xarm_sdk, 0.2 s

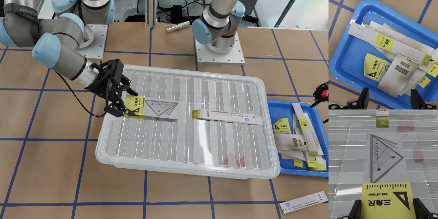R 498 -52 203, 7 66 -75, 100 -10 1, 74. L 520 610 197, -1 0 -100, 93 38 0, 62. Camera 870 7 830, -49 6 -87, 2 100 6
right.set_servo_cartesian([497.7, -51.7, 203.4, 179.5, -41.4, 84.8])
right.set_gripper_position(713)
left.set_servo_cartesian([519.6, 610.2, 197.4, -179.7, -0.2, 112.2])
left.set_gripper_position(600)

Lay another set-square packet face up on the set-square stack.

right.set_servo_cartesian([497.8, -52.6, 192.4, 179.6, -41.3, 84.7])
right.set_gripper_position(596)
left.set_servo_cartesian([497.8, 661.8, 130.5, -179.7, -0.8, 142.8])
left.set_gripper_position(493)
